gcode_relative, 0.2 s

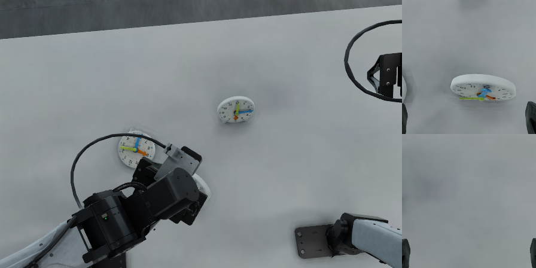R 277 -345 302, 47 0 -88, 1 -100 0, 98. L 154 57 136, 42 -33 -84, -60 -80 2, 97. Camera 55 20 802, 28 -3 -96, -10 -100 0

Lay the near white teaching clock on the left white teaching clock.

T1 G91 G1 X0.0 Y0.0 Z0.0 A0.0 B0.0 C0.0 S98.2
T2 G91 G1 X-9.6 Y0.4 Z-3.9 A-2.0 B-2.3 C-2.8 S97.9
